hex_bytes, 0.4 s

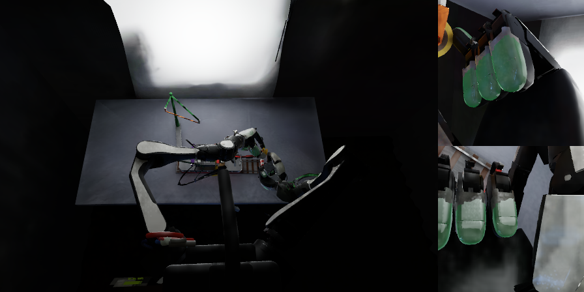R 257 1054 500, 25 -11 96, 36 -91 -20, 15, tips 31 86 67, 35 47 73, 15 70 -3, 30 67 -19, 44 66 -31. L 218 1039 511, 76 58 -29, 12 31 94, 36, tips 6 -105 87, 6 -43 90, 16 -80 19, 36 -79 13, 54 -79 7. Camera 1203, 2 89 46, 100 -2 0

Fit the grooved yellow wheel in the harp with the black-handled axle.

8298037FF8767E67FEFFF800800800800800800800800800800800800800800800800800800800800800FFF800800800800800800800800800800800800800800800
